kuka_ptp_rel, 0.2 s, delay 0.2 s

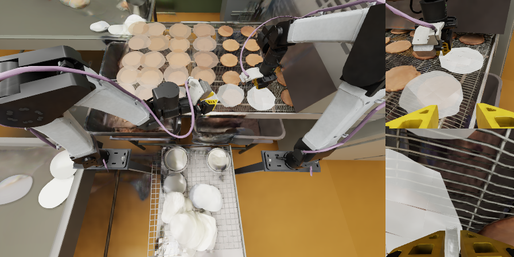R joints 15 115 79 -58 2 -90, 343 -287 403, -4 -5 -100, 96 26 -5, 10. L joints -62 108 37 62 5 0, 209 -58 495, 38 -91 -16, -92 -39 1, 28. Camera -78 11 926, 36 1 -93, 1 -100 0

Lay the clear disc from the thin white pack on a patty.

R: PTP_REL {A1 -0.06, A2 0.17, A3 0.23, A4 -0.03, A5 0.00, A6 -0.01}
R: GRIP(7.0)
